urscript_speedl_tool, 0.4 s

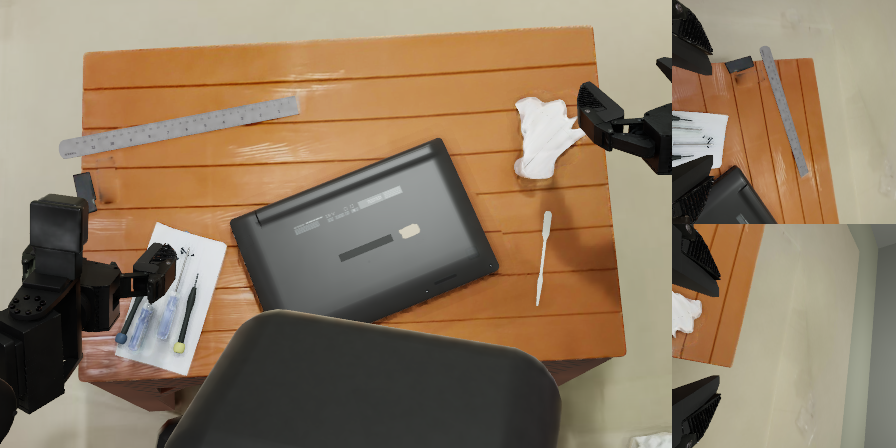R 326 922 397, -26 56 78, 95 0 32, 82. L -248 971 211, 10 78 61, 99 -1 -15, 82. Camera 1106, 0 97 23, 100 0 0

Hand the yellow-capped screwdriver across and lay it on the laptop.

speedl(in_tool([0.000, 0.000, 0.000, 0.00, 0.00, 0.00]), a=5) # right
rq_move(0) # right
speedl(in_tool([-0.179, 0.066, -0.082, 0.03, -0.47, 0.01]), a=5) # left
rq_move(0) # left
